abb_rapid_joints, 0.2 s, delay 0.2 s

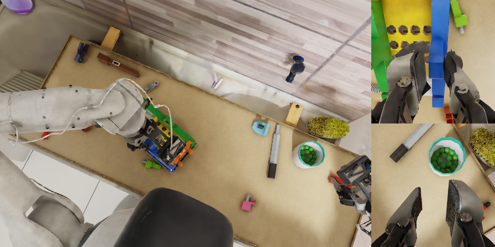R joints -97 1 129 -106 23 -36 78, 386 -329 208, 36 55 -75, 84 -54 2, 27. L joints 124 34 -148 -124 -18 -47 -64, 277 149 144, -8 -24 -97, -96 27 1, 15. Camera 189 1 1060, 19 8 -98, 40 -91 0
T_ROB_R: MoveAbsJ [-96.6,1.2,129.1,-106.3,23.2,-35.6,77.9], vmax, fine, tool0;
T_ROB_R: g_MoveTo 26.6;
T_ROB_L: MoveAbsJ [123.9,34.3,-147.9,-124.3,-18.4,-46.6,-64.4], vmax, fine, tool0;
T_ROB_L: g_MoveTo 15.3;

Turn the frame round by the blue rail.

T_ROB_R: g_MoveTo 27.1;
T_ROB_L: MoveAbsJ [123.5,34.2,-148.0,-124.0,-18.3,-46.8,-64.6], vmax, fine, tool0;
T_ROB_L: g_MoveTo 0.0;
